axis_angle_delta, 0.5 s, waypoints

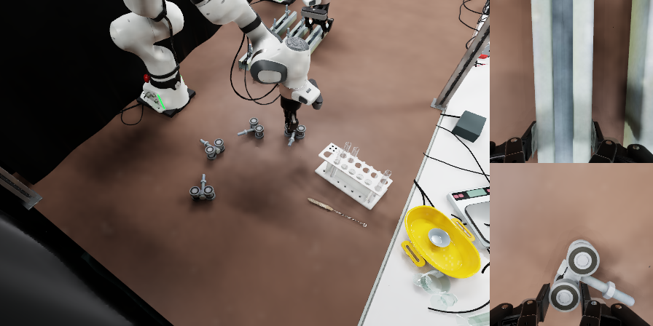R 527 -447 45, 0 0 -100, 64 -77 0, 36. L 349 197 27, 0 0 -100, -100 -1 0, 57. Camera 843 -1145 870, -36 46 -81, 84 54 -7

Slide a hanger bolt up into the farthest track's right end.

right position: -0.7 0.4 0.1; rotation: 0.61 -0.64 -0.47 0.3; gripper: 0.0
left position: 0.0 0.0 0.0; rotation: 0.23 -0.56 -0.80 0.1; gripper: 3.0
